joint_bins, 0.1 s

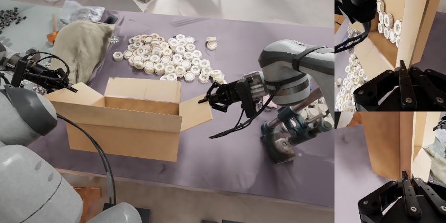R joints -21 7 26 -128 61 110 3, 480 -10 254, -14 84 -52, 61 49 63, 4. L joints 40 41 9 -74 -37 63 15, 476 520 244, -13 -85 -51, -62 47 -63, 4. Camera 127 85 848, 45 5 -89, 12 -99 0

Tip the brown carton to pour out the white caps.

128 136 127 136 128 122 139 1 131 133 128 134 123 122 114 0
